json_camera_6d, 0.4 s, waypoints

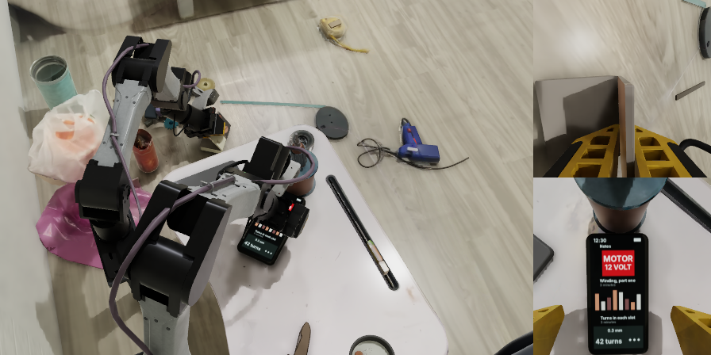R 10 64 1155, 19 18 96, 89 38 -25, 93. L -129 -125 1612, 63 30 71, 77 -15 -62, 7. Camera 1346, 0 -53 -85
{"right": {"position": [0.010, 0.064, 1.155], "rotation": [0.416, -0.905, 0.087, 0.888, 0.385, -0.251], "gripper": 0.093}, "left": {"position": [-0.129, -0.125, 1.612], "rotation": [0.079, -0.942, 0.326, 0.770, -0.150, -0.620], "gripper": 0.007}}

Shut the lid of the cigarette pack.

{"right": {"position": [0.010, 0.065, 1.155], "rotation": [0.416, -0.905, 0.087, 0.888, 0.385, -0.251], "gripper": 0.094}, "left": {"position": [-0.118, -0.123, 1.603], "rotation": [0.087, -0.937, 0.339, 0.671, -0.197, -0.715], "gripper": 0.006}}
